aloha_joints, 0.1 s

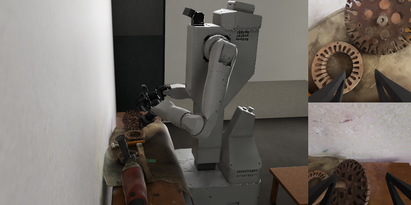R joints 30 -3 -2 125 -4 -27 1, 446 -241 174, 92 1 -38, 1 -100 -1, 89. L joints 23 33 -69 -109 57 45 -32, 422 -76 71, 44 -42 -79, -70 -71 -1, 54. Camera 547 1797 919, -10 -93 -34, -99 11 0
[0.399, 0.573, -1.202, -1.901, 0.991, 0.778, -0.552, 0.60, 0.531, -0.052, -0.043, 2.179, -0.067, -0.472, 0.020, 0.99]

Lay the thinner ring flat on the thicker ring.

[0.397, 0.569, -1.205, -1.898, 0.990, 0.781, -0.558, 0.60, 0.528, -0.052, -0.044, 2.182, -0.067, -0.477, 0.019, 0.99]
